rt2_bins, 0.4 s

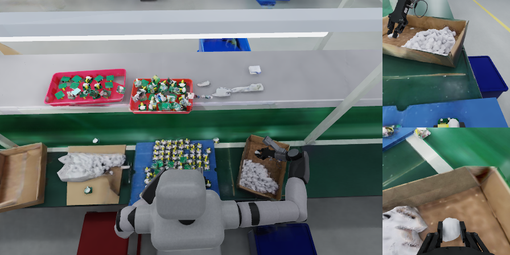R 427 -475 52, 44 51 -74, 75 -66 -1, 27. L 239 -123 48, -4 -83 -56, -100 4 2, 36. Camera -124 -2 1318, 51 -3 -86, -4 -100 1

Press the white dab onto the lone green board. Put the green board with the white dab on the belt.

0 126 173 177 128 127 151 255 177 114 148 129 127 114 255
